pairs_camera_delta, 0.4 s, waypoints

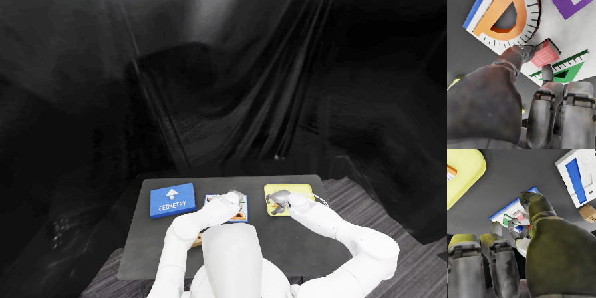R 261 315 1169, -13 65 75, 16 76 -63, 46, tips -49 -69 201, -47 -124 200, -22 -77 99, -3 -78 93, 16 -85 82. L 91 342 1301, 4 66 75, 3 -75 66, 20, tips -47 77 196, -47 106 195, -28 75 100, -8 77 94, 9 86 86. Camera 1231, -3 -66 -75

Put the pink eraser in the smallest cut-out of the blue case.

R: position x=+0 y=+0 z=+0 grip=+3 thumb thumb_x=+0 thumb_y=+0 thumb_z=+0 index index_x=+0 index_y=+0 index_z=+0 | L: position x=+0 y=+1 z=+1 rotation rx=+0.0 ry=+0.0 rz=+0.1 grip=+8 thumb thumb_x=+0 thumb_y=+0 thumb_z=+0 ring ring_x=+0 ring_y=+0 ring_z=+0
